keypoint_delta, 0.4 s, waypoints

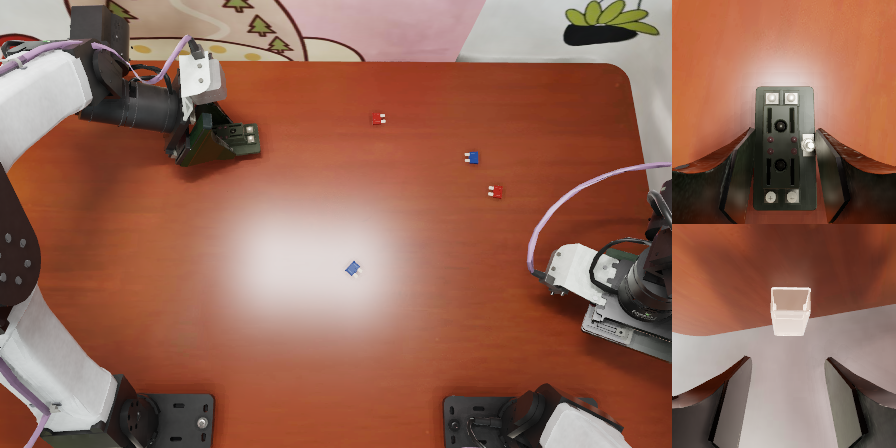R 411 610 20, 33 93 -16, 42 1 91, 60. L -159 638 290, 82 56 9, 16 -9 -98, 48. Camera 675, 0 97 24, 100 0 0

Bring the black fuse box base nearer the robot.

R500500500502500504498500496 L558483479503492505515482486
